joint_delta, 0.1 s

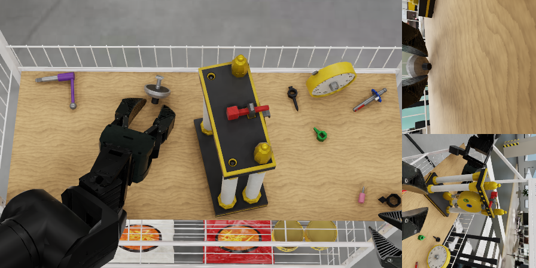R joints -16 -89 59 -118 -61 -17 10, 425 -210 186, 61 72 -35, 77 -64 1, 20. L joints -61 33 -100 -72 -93 1 -26, 663 115 33, 81 -23 -54, 29 96 1, 29. Camera 238 30 1025, 35 0 -94, 1 -100 0

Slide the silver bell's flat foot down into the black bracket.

R500500500500500500500499 L502488502523503500510501
